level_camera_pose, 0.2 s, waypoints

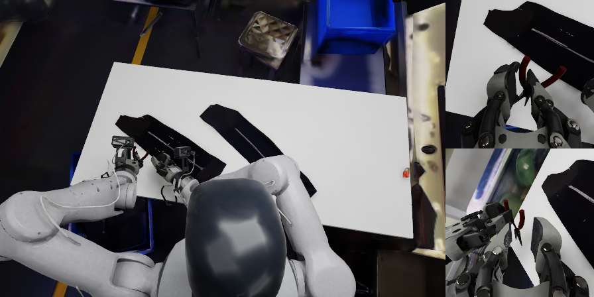R -256 1006 324, -74 9 67, 46 80 39, 27. L -342 1005 340, -9 65 75, 99 16 -2, 9. Camera 1144, -1 94 34, 100 1 0
R436752331426509567546580539027 L415751335491565575599516498009

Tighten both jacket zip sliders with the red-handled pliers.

R435752331426508567545580540028 L415751336492564576598517496000
